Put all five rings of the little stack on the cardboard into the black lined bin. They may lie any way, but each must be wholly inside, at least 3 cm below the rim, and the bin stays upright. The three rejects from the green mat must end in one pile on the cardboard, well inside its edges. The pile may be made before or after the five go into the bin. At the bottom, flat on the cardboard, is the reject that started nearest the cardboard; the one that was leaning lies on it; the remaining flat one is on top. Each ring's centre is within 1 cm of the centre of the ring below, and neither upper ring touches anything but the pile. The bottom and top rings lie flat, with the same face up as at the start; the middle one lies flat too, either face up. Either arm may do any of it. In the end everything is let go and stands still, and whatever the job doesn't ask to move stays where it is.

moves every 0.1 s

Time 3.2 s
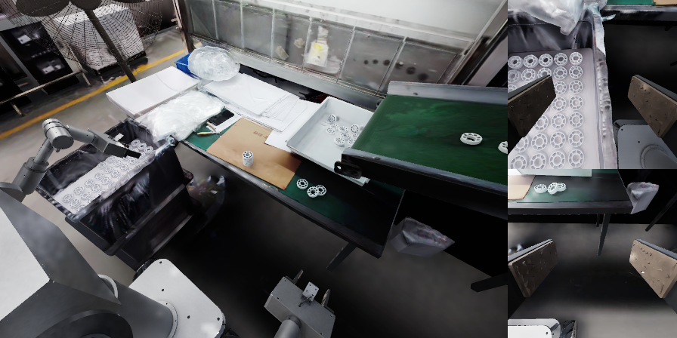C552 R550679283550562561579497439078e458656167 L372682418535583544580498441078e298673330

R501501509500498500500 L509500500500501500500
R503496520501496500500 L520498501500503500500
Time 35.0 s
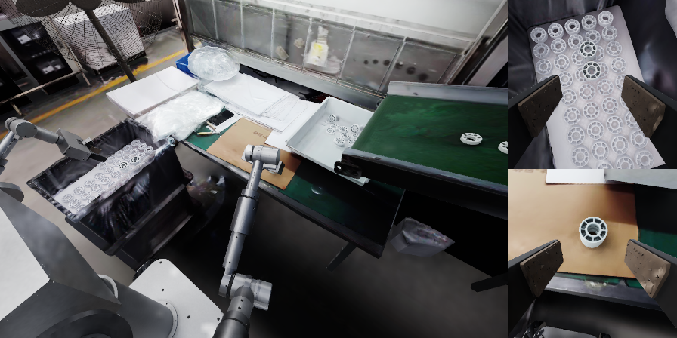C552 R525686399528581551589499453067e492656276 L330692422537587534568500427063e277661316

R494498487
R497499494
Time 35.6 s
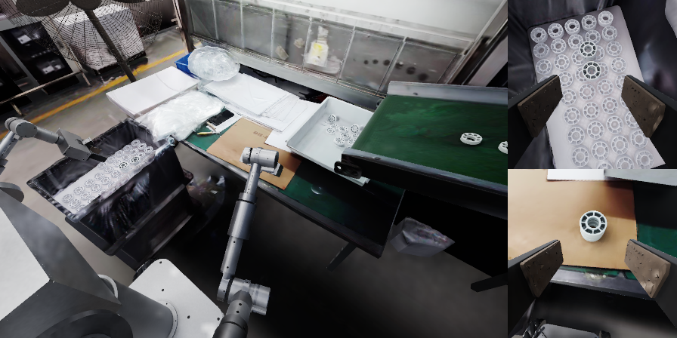C552 R523686397528581551589499454067e491658275 L330692422537587534568500427063e277661316

hold
hold
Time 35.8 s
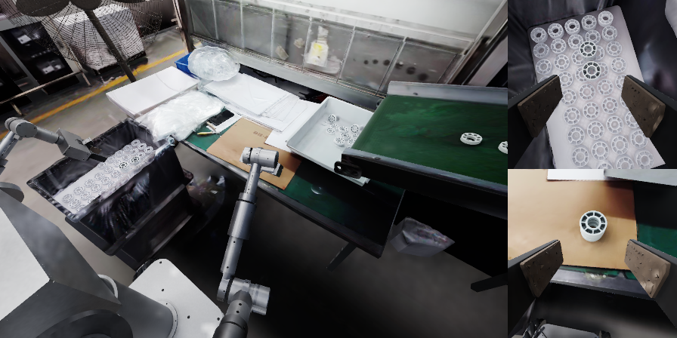C552 R523686397528581551589499454067e491658275 L330692422537587534568500427063e277661316

hold
hold
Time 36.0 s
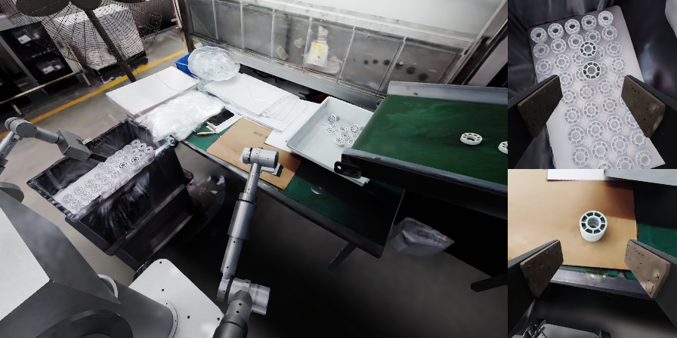C552 R523686397528581551589499454067e491658275 L330692422537587534568500427063e277661316

hold
hold
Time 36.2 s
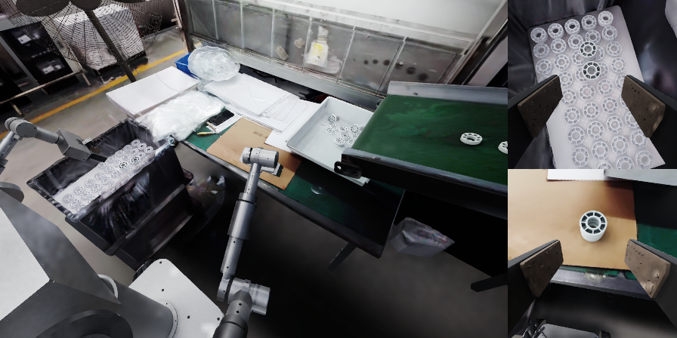C552 R523686397528581551589499454067e491658275 L330692422537587534568500427063e277661316

hold
hold
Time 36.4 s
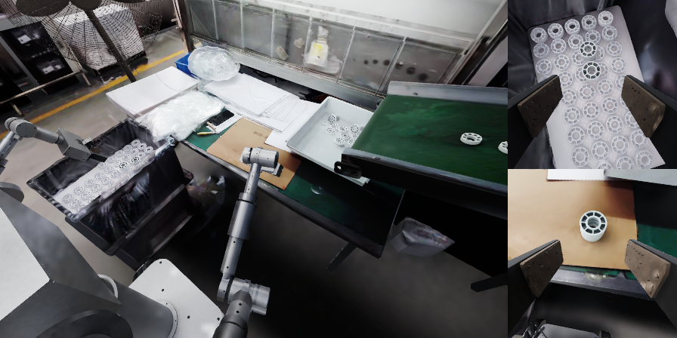C552 R523686397528581551589499454067e491658275 L330692422537587534568500427063e277661316

done
